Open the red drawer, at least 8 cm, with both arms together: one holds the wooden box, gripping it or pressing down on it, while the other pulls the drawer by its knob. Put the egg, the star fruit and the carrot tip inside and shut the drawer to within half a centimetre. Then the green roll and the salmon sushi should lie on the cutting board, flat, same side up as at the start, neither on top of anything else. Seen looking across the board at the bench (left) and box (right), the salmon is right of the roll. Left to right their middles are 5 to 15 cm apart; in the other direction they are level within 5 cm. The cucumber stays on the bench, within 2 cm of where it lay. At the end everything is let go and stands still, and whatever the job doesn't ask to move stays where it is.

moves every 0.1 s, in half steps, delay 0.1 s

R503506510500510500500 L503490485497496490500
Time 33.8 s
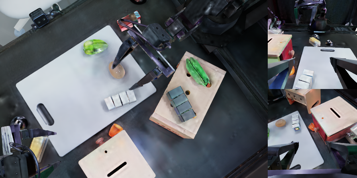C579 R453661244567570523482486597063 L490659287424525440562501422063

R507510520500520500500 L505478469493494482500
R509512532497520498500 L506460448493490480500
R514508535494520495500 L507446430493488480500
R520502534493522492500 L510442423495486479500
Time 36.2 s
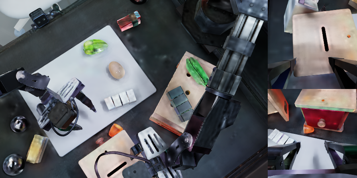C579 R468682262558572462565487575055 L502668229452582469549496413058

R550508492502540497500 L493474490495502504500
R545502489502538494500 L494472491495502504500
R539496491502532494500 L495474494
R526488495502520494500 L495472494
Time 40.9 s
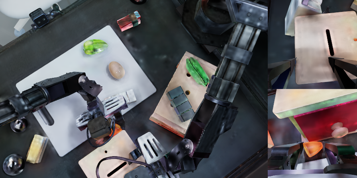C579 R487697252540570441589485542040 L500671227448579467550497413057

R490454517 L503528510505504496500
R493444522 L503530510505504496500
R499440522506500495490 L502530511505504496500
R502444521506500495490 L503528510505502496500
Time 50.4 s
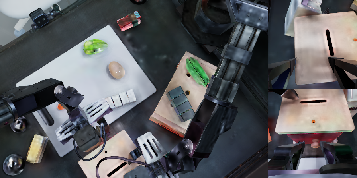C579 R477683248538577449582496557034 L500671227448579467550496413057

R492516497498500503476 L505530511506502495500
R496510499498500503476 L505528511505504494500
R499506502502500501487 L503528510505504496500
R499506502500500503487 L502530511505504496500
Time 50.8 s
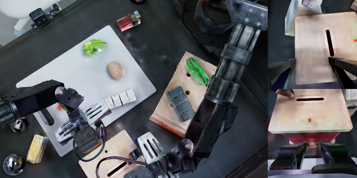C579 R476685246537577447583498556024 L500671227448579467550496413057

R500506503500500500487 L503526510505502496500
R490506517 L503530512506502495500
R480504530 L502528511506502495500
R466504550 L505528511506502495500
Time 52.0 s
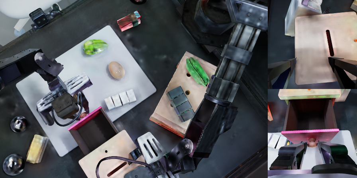C579 R463685265538576447583498556024 L500671227448579467550496413057

R487504518 L505528511506502495500
R492504511502498504520 L505528511506504495500
R493504510502498504520 L505530511506502495500
R493502510500498503514 L505528511506504495500
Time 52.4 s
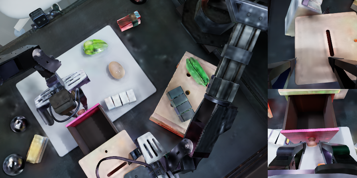C579 R461686267536577447583499555041 L500671227448579467550497413057

R497496508 L505528511506504495500
R498496506 L502530511506504495500
R500496503 L503528510505502496500
R502496501 L503528510505502496500
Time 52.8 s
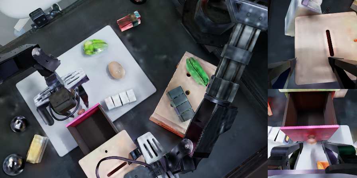C579 R460686268536577447583499556042 L500671227448579467550497413057

R488482516 L504502515506500495500
R475464531503500500500 L502474521509498494500
R459470532515494506500 L498466546512484494500
R451478523526488512500 L493458564509470494500
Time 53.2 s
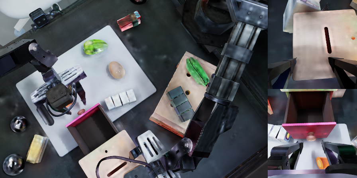C579 R458684271535578448583500556042 L501670229451582470552500415057

R465484507523492509500 L489464552502478497500
R465496497523492512510 L490474555502476497500
R459504492528488516510 L495480564505466496500
R454506488534488518512 L498480573506460495500
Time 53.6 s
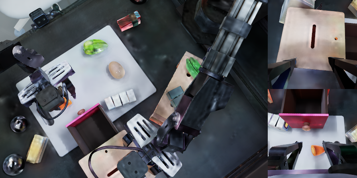C579 R449682274531588464578498563050 L499666241460585466570505429057

R455506487536488519508 L492484581506462495500
R452510487536488519506 L494486580506460495500
R452510487536488519500 L495490581506460495500
R467506491523494512500 L495492581506462492500
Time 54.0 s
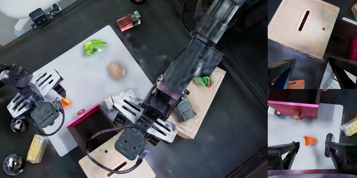C579 R442683273524596484573493568059 L497664254469588463585508447057

R487504491511500505500 L496494579506462492500
R495504494 L498500580509462492500
R498502493 L498500578508460493500
R499502494 L499508576509460492500
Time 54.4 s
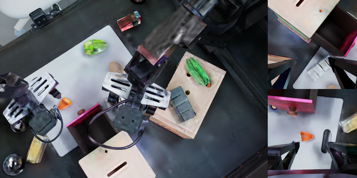C579 R440684272520598491572491569059 L496664269481591463596509472057

R499502494 L500514574509460492500
R501502496 L499522572509462492505
L499526569510460493505
L500534564510460493500
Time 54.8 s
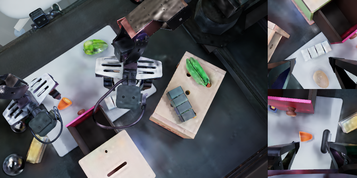C579 R439684272520598491572491568059 L494667284493594467600508503061

L501544563510460493500
L502550558510464490500
L503548550509468492500
L506546542509474492500
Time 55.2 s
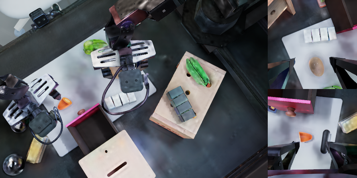C579 R439684272520598491573491568059 L492673295501596473596506527061

L507532525506484492500
L509528519503488492500
L507528518503488492500
L506528519505488494500
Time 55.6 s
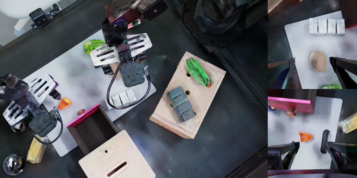C579 R439684272520598491573491568059 L492676299505597476593504536061

L508526516505490494500
L508524513502490494500
L508524513502490494500
L507522515504492495500
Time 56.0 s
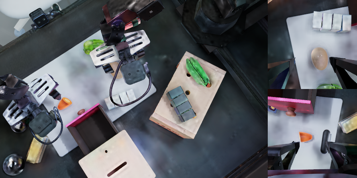C579 R439684272520598491573491568059 L492679302507598479590503543061

L506522512504492495500
L508518509502494494500
L506514505501496496500
L509512502
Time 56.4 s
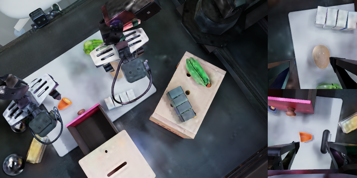C579 R439684272520598491573491568059 L492681303508598481589502546061

L509512502
L509510502
L508510499
L506508499
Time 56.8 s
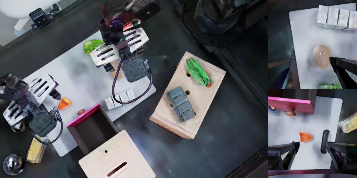C579 R439684272520598491573491568059 L492681303508598481588501547061

L506504499
hold
hold
hold
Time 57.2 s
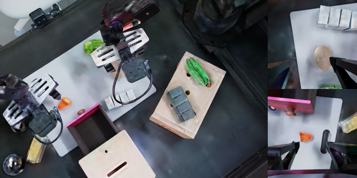C579 R439684272520598491573491568059 L493682303510598481588500547061

hold
R506504505500508500500 L481514499
R512510507500516500500 L461526496
R524522515500526500500 L452540492
R533530519500532500500 L454550488
R534542515500528500500 L469546487
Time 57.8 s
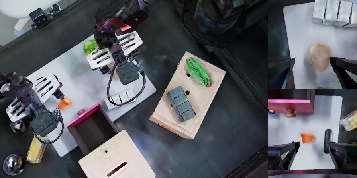C579 R442686273519598490579491560059 L489689303512598482588498547061

R530552510500522500500 L482538487
R521550505500512500500 L488518489498500503489
R516542502 L493506492499500502489
R510524503 L498498493499500502472
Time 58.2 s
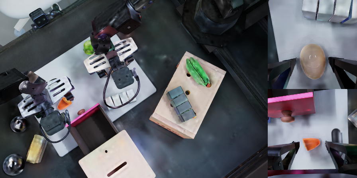C579 R446695274517598487586491551059 L486695302511598481589499546052

R506514499 L496496495500500503477
R502508497 L496496495500500503488
R500506500 L496496495499500502492
R503506500 L497496498499500502492
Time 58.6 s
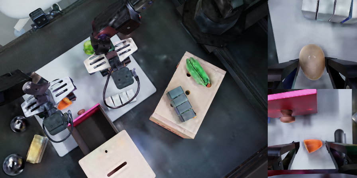C579 R446696274518598488586491551059 L486695302511598481589499546038

R500508500 L497496498499500502492
R500504500500500500488 L497484498
R502502501500500500488 L494472498
R502500501500500500472 L493452500
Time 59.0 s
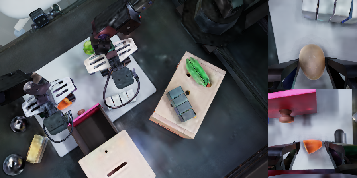C579 R446696274517598487586491550052 L486695302511598481589499546038

R502500501500500500478 L490436503
R500488500500500500486 L490418503
R498478503500500500488 L490412503
R498476503501500498488 L491436506
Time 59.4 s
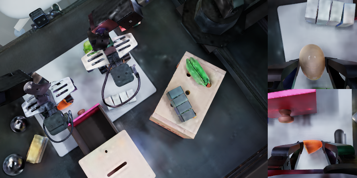C579 R446696274517598486586492550039 L486683302512598481588498547038

R498460506501500498488 L492464504
R497446508 L492482504
R496448509 L490486503
R496454509 L490488503
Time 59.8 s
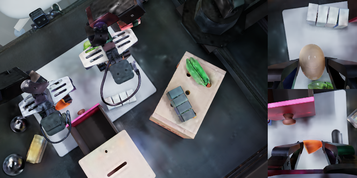C579 R446691273517598485587493548039 L486680302511598481588499547038

R497456510 L494492501
R497460510 L497496500
R496464512 L497496500
R495468511
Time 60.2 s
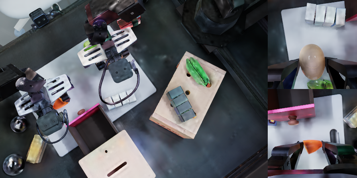C579 R446686273516598485587493548039 L485679303510598481589500546038

R497470510
R497470510
R498470509
R496474509
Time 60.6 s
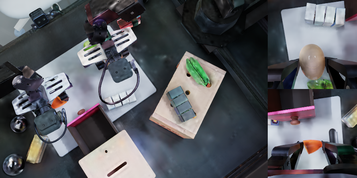C579 R446683273516598485587493548039 L485679303510598481589500546038

R497482508
R497486510
R497486510
R497486510
R498488509
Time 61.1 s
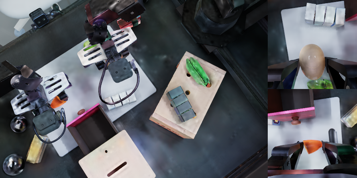C579 R445682274517598486587492549039 L485679303510598481589500546038

R497490508
R499494504
R498496503
hold
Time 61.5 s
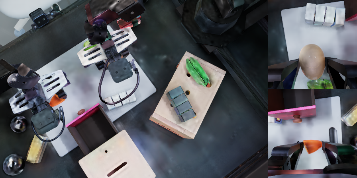C579 R445681275517598487586491550039 L485679303510598481589500546038

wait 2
R509476494506498499490 L525488493501496508490
R518452489508496499490 L546472484501494516490
R531438481511498498490 L571470475500492520490
R536436474514500498490 L582474473502490521490
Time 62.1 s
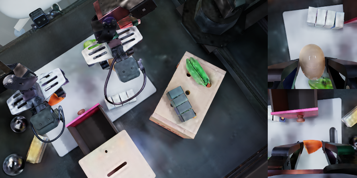C579 R447674274518598492584489553039 L490674301502598480588508548038

R539436474514500498490 L582476476503492522490
R529454481511500498490 L561488485502494514490
R540470472511500498490 L558490485502492514490
R553476465514498498490 L562488486504494515490
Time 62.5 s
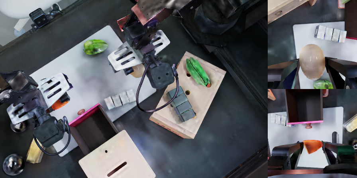C579 R452666271519598498583485553039 L500669297492598480585517550038

R564476460514500498490 L571482481504492518490
R568496458515500496490 L551494485505492511490
R568518461517498497490 L524506498505496504490
R567532463516500499490 L506516505
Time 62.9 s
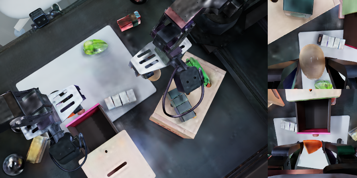C579 R463662265522597509581477555039 L509664294483596480581525553038

R554556467513502499490 L506516505
R543576479510502500490 L506516502
R528576486506500502490 L506516502
R512584494 L504514501
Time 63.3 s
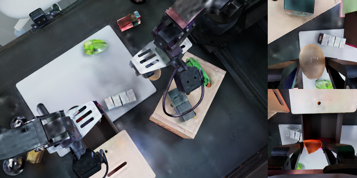C579 R472671261523596516580472554039 L509665294483597481581525553038

R501592498 L504512501
R496574499 L503508500
R495560504
R491560508
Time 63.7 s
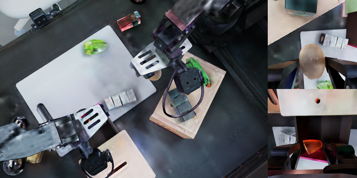C579 R473680261524596516580471553039 L510666294484597482581524553038

R491548506
R489534502
R492524497499502504514
R492520497499502504507
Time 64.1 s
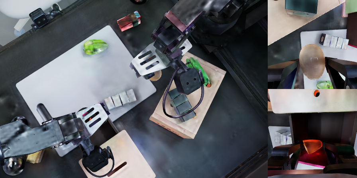C579 R473684262524596516580471553040 L510666294484597482581524553038

R492520497
R492518497
R495514496
R495510496
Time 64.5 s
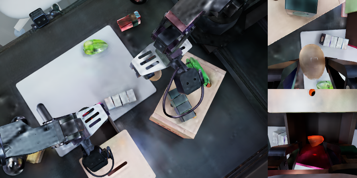C579 R472686262523596516580472553046 L510666294484597482581524553038

R497506498
R497484498
R495460496
R498430499
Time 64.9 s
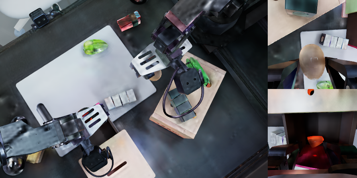C579 R470686262520597515581475553046 L510666294484597482581524553038

R504404501
R508394503502498494500
R508422503502498494500
R504432528499486492500
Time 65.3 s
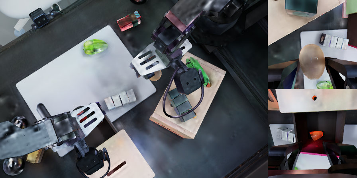C579 R469674261519597515581476553046 L510666294484597482581524553038

R498436550494472491500
R499446549494474491500
R497460558494470491500
R500472564492462491500
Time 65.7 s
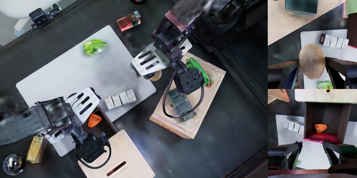C579 R468668268519597515574476563046 L510666294484597482581524553038

R496480579489456492507
R493484584489454492507
R494484585490454493507
R496484584490454493500
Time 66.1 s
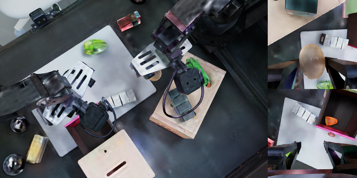C579 R466667282518598513551480583053 L510666294484597482581524553038

R495488581489456492506
R494492580489456492500
R495498578489456492505
R497502575490456490500
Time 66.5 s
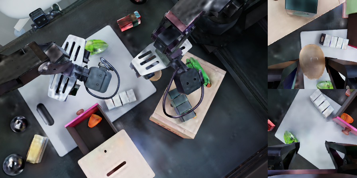C579 R464668294517598510530485594058 L510666294484597482581524553038

R497510572490456493500
R496516569490454493500
R498518563492458491500
R500516554493464492500
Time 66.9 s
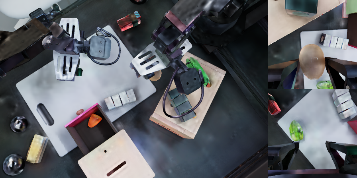C579 R462674306516598507500493600060 L510666294484597482581524553038

R502510548496470492500
R504498532499482494500
R505496526499486494500
R508494523499486494500
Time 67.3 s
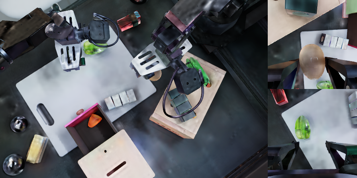C579 R461679312516598505486497599060 L510666294484597482581524553038

R505496524499484494500
R502494524502486494500
R502492521502488494500
R505492521502488494500
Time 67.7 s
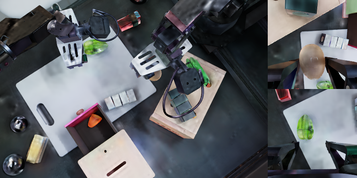C579 R461681314517598505479499598060 L510666294484597482581524553038

R505492521502488494500
R506488522502490494500
R506486519504492495500
R507482515504494495500
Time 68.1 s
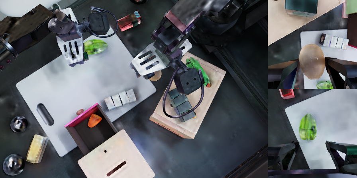C579 R461683315517598504475500597060 L510666294484597482581524553038

R506480512504498495500
R506478512505498496500
R505478511505498496500
R506478509504498495500
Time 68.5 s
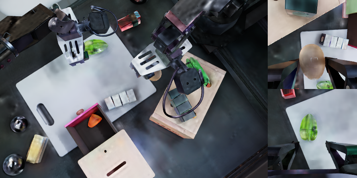C579 R461683316517598504474500596060 L510666294484597482581524553038

R504482508
R504484505
R502486504
R502490501
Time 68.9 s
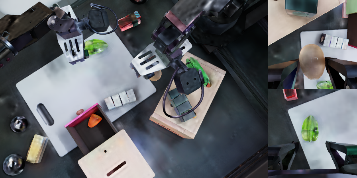C579 R461682317518598505473500596060 L510666294484597482581524553038

R502490501
R502490501
R502492501
R500494500
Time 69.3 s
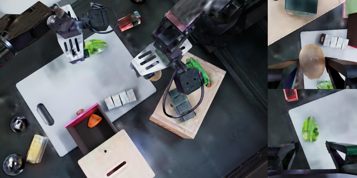C579 R461682317519598505473500596060 L510666294484597482581524553038

hold
hold
hold
hold
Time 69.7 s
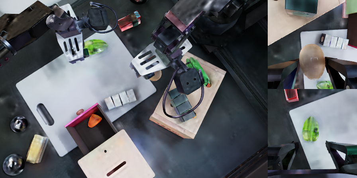C579 R461681317519598506473500596060 L510666294484597482581524553038

hold
R511516508 L480498483
R524530515 L461494462499498502490
R524550515 L443488446
R521564505 L436486438498500506490
R519562504 L435486437
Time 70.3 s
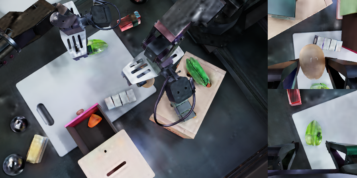C579 R464684321520598507472498596060 L502666287484597482581523553038

R516548499 L453488456
R514544495 L454488454
R513542492 L447488446499500504490
R512548491 L441488439
